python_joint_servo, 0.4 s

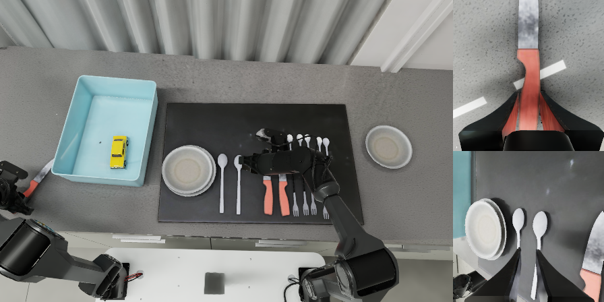R joints 17 88 -63 39 53 -1, 300 -84 78, 18 57 -80, 7 -82 -57, 17. L joints 59 97 -70 -13 64 94, 196 559 16, 17 -1 -98, -44 -90 -7, 25. Camera 0 -1 921, 38 -2 -93, 3 -100 3
right.servo_j([0.288, 1.539, -1.106, 0.673, 0.921, -0.011])
right.gripper.move(0.017)
left.servo_j([1.033, 1.698, -1.215, -0.234, 1.123, 1.634])
left.gripper.move(0.025)

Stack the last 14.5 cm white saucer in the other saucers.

right.servo_j([0.122, 1.426, -1.076, 0.074, 0.912, -0.053])
right.gripper.move(0.025)
left.servo_j([1.039, 1.554, -1.216, -0.241, 1.129, 1.632])
left.gripper.move(0.000)
